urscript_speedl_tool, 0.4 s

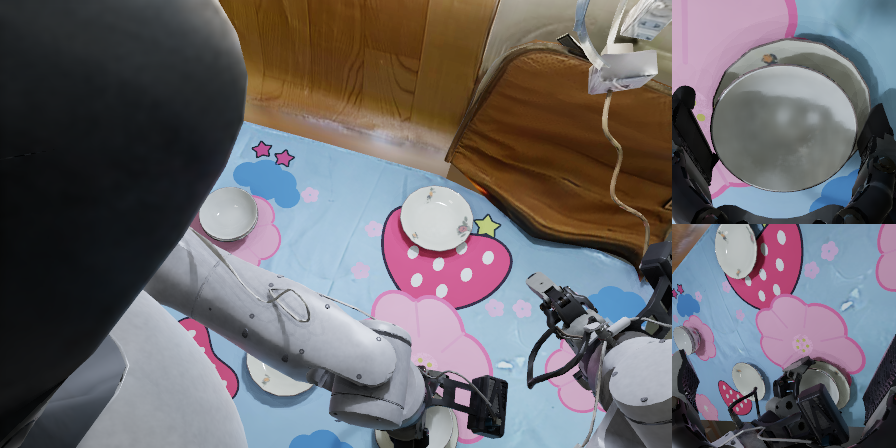R 260 730 231, -6 81 59, 61 50 -62, 121. L 120 923 142, 34 94 -6, -18 0 -98, 104. Camera 950, 0 90 43, 100 0 0

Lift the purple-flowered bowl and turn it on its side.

speedl(in_tool([0.000, 0.000, 0.000, 0.00, 0.00, 0.00]), a=5) # right
rq_move(0) # right
speedl(in_tool([0.003, 0.001, -0.004, 0.00, 0.01, 0.02]), a=5) # left
rq_move(9) # left
